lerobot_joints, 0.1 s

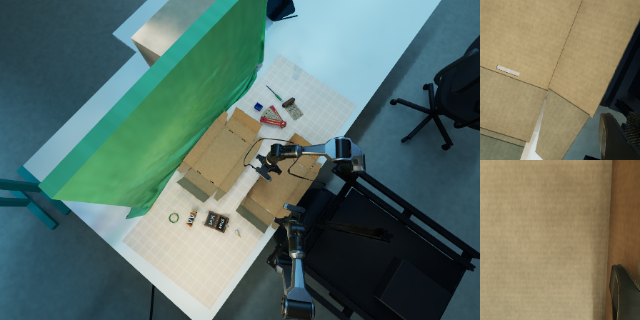R joints 36 122 -93 12 60 -61, 335 -3 49, -3 21 -98, 100 2 -3, 2. L joints -61 67 -35 -1 56 10, 96 138 90, 2 -12 -99, -92 -40 3, 13. Camera 319 238 1218, 13 -16 -98, -78 -63 0
{"right_j1.pos": 36.3, "right_j2.pos": 122.0, "right_j3.pos": -92.6, "right_j4.pos": 12.3, "right_j5.pos": 59.8, "right_j6.pos": -61.1, "right_grip.pos": 2, "left_j1.pos": -61.0, "left_j2.pos": 66.6, "left_j3.pos": -34.8, "left_j4.pos": -1.2, "left_j5.pos": 56.1, "left_j6.pos": 10.0, "left_grip.pos": 13}

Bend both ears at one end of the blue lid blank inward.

{"right_j1.pos": 36.3, "right_j2.pos": 122.6, "right_j3.pos": -91.6, "right_j4.pos": 12.3, "right_j5.pos": 59.8, "right_j6.pos": -61.2, "right_grip.pos": 0, "left_j1.pos": -60.8, "left_j2.pos": 51.4, "left_j3.pos": -23.3, "left_j4.pos": -0.3, "left_j5.pos": 53.6, "left_j6.pos": 1.9, "left_grip.pos": 0}
